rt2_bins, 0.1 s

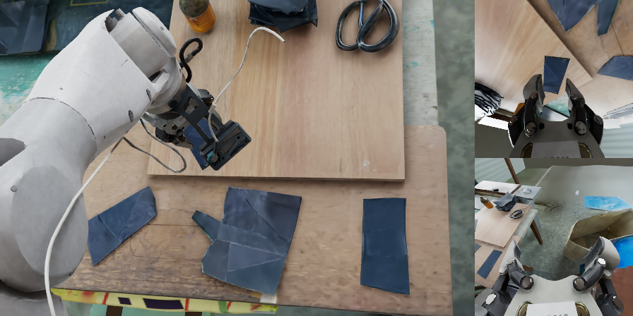R 453 -354 283, 93 23 -28, 24 -97 -1, 126. L 515 290 75, -1 -7 -100, -71 70 -4, 42. Camera 165 5 885, 34 24 -91, 8 -97 -23

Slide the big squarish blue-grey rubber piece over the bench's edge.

0 128 128 128 128 128 128 0 127 128 128 127 128 128 173
